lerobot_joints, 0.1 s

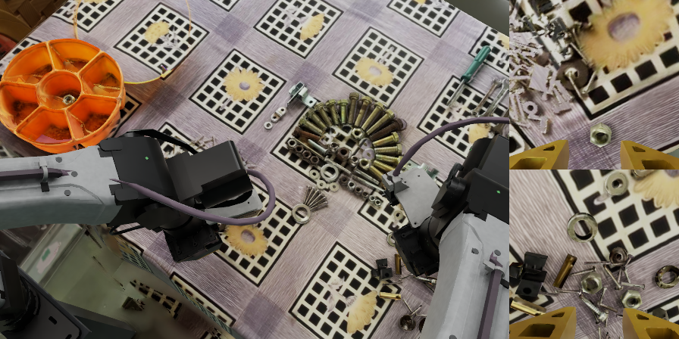R joints 7 119 96 -60 2 -56, 421 -186 71, 11 -1 -99, 88 -46 10, 25. L joints -31 89 56 -49 1 -3, 247 82 61, 12 -8 -99, -46 -89 2, 28. Camera 154 -91 749, 29 23 -93, 61 -79 0
{"right_j1.pos": 6.6, "right_j2.pos": 118.9, "right_j3.pos": 95.5, "right_j4.pos": -60.5, "right_j5.pos": 1.6, "right_j6.pos": -55.8, "right_grip.pos": 26, "left_j1.pos": -31.2, "left_j2.pos": 89.0, "left_j3.pos": 55.6, "left_j4.pos": -48.7, "left_j5.pos": 0.8, "left_j6.pos": -3.1, "left_grip.pos": 30}

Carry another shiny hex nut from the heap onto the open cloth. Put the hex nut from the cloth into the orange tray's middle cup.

{"right_j1.pos": 4.8, "right_j2.pos": 121.5, "right_j3.pos": 96.6, "right_j4.pos": -60.8, "right_j5.pos": 0.4, "right_j6.pos": -62.0, "right_grip.pos": 26, "left_j1.pos": -33.5, "left_j2.pos": 87.4, "left_j3.pos": 52.9, "left_j4.pos": -47.7, "left_j5.pos": 0.7, "left_j6.pos": -2.8, "left_grip.pos": 30}
